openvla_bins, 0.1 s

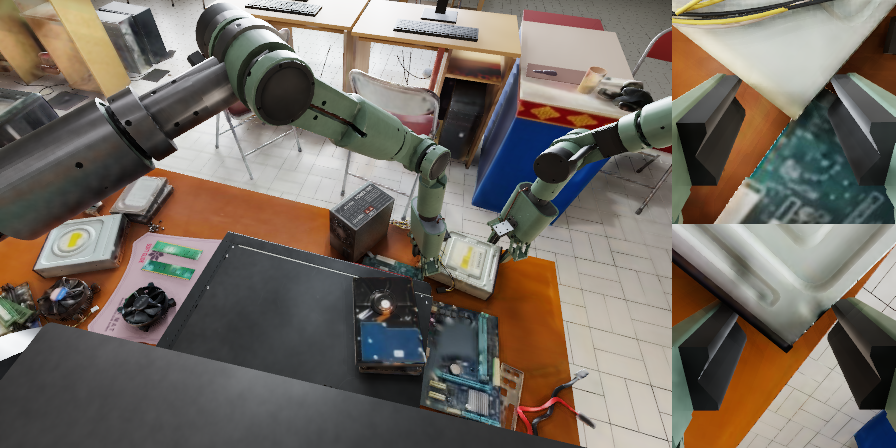R 416 65 819, -2 61 79, -28 -76 58, 42. L 210 92 784, 15 57 81, 23 77 -59, 42. Base. Head 12 52. Camera 718, 1 -61 -79

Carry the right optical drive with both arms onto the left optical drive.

128 129 128 128 128 127 115 128 128 128 128 128 128 116 128 128 128 128 128
